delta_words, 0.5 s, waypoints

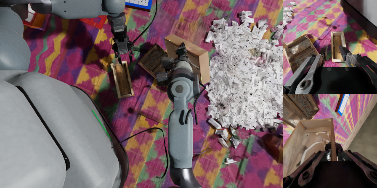R 178 994 286, 15 66 73, -24 -69 68, 14. L -69 1113 225, 14 69 -71, -98 -1 -20, 38. Camera 1233, 0 100 8, 100 0 0

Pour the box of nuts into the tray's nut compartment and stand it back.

R left 44 down 11 near 32 tipaway 9 ccw 10 tipright 13 close 14 L left 1 tipaway 0 close 1
